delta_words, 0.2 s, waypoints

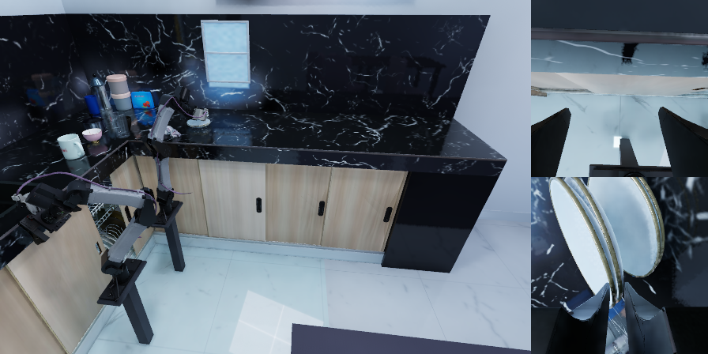R -441 561 1593, 27 61 75, -21 80 -57, 13. L -815 721 776, -82 57 7, 8 -1 100, 84. Camera 649, 0 52 85, 100 0 0

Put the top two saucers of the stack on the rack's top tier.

R left 35 up 13 near 7 tipaway 2 ccw 6 tipright 1 close 13 L right 1 up 12 away 4 tipnear 4 cw 3 tipleft 2 close 4
